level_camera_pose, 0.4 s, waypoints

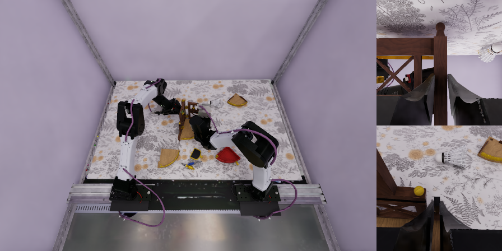R 84 772 519, 20 21 96, 98 -8 -19, 7. L -50 778 550, 62 77 -14, 21 1 98, 18. Camera 858, -2 86 51, 100 2 0
R521693380520521596598492481007 L488695388562577486521501598018

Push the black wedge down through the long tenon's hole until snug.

R521692380523519595597486479000 L488695388562577486521501598000
